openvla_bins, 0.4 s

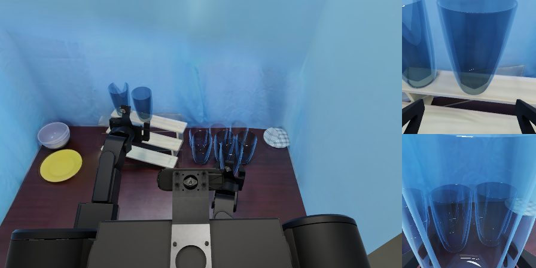R 102 100 955, 18 -68 71, 98 13 -13, 63. L -241 -46 1010, 15 -48 86, 99 15 -9, 94. Camera 908, 2 -66 -75

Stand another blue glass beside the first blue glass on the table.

158 136 141 137 135 144 55 132 123 121 139 125 123 242
